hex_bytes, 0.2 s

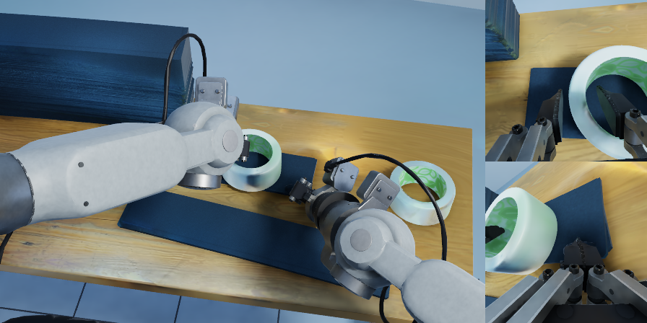R 90 789 622, -24 61 75, 81 55 -19, 0. L -28 761 680, 7 79 61, 99 0 -11, 35. Camera 806, 0 76 65, 100 0 0

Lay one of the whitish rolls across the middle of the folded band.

84A7B67B8808808800FFF8357FE769800800800A4A
